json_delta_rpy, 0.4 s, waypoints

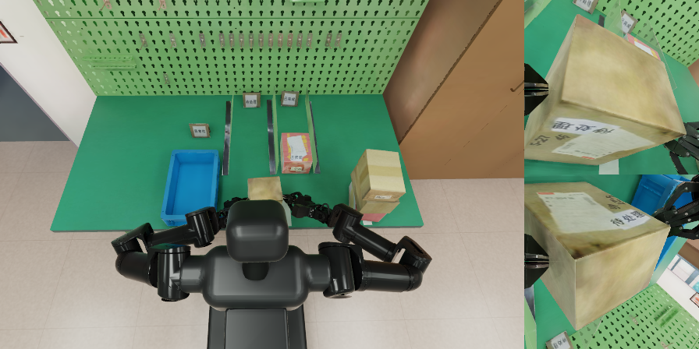R 396 -132 164, 59 69 -41, 74 -25 63, 0. L 378 47 167, 70 -45 -55, -71 -37 -60, 0. Camera -170 -5 1337, 50 -2 -86, -1 -100 1

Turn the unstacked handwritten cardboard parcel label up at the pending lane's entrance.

{"right": {"position": {"x": -4.6, "y": 8.5, "z": 39.5}, "rotation": {"roll": 3.3, "pitch": -1.5, "yaw": 0.8}}, "left": {"position": {"x": -1.8, "y": -6.6, "z": 40.2}, "rotation": {"roll": -2.9, "pitch": -2.7, "yaw": -2.5}}}
